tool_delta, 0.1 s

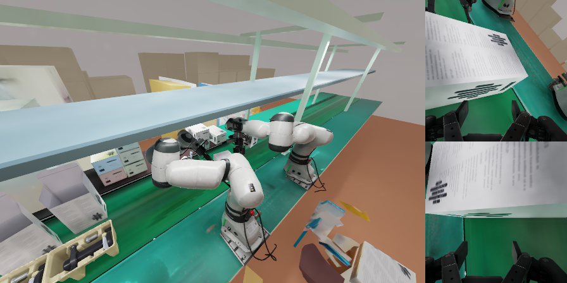R 230 735 909, -1 79 -61, -41 55 73, 70. L 16 697 805, 74 58 -34, 3 -54 -84, 70. Camera 790, 0 53 85, 100 -1 0

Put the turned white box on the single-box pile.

R488483508474501489499 L498534511513504520499
